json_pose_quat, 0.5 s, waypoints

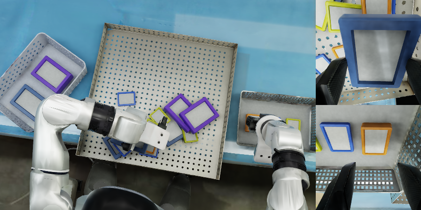R 331 -270 66, 33 4 -94, -15 99 -1, 50. L 205 51 79, -9 7 -99, -99 10 9, 65. Camera 135 -35 966, 19 5 -98, 25 -97 0
{"right": {"position": [0.331, -0.270, 0.066], "rotation": [0.167, -0.074, 0.983, 0.006], "gripper": 0.050}, "left": {"position": [0.205, 0.051, 0.079], "rotation": [0.010, 0.669, -0.741, -0.054], "gripper": 0.065}}

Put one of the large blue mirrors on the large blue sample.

{"right": {"position": [0.321, -0.185, 0.122], "rotation": [0.191, -0.216, 0.956, 0.057], "gripper": 0.051}, "left": {"position": [0.237, 0.151, 0.104], "rotation": [0.070, 0.638, -0.766, 0.020], "gripper": 0.052}}
